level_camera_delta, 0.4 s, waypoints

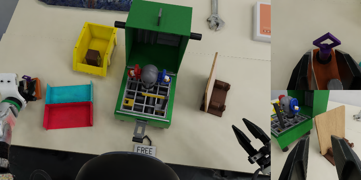R 258 509 124, -47 16 87, 88 1 48, 26. L -356 638 310, 2 47 88, 100 -2 -1, 28. Camera 683, 0 92 40, 100 0 0

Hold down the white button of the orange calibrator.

R500500500501502500501 L496476466486509503501
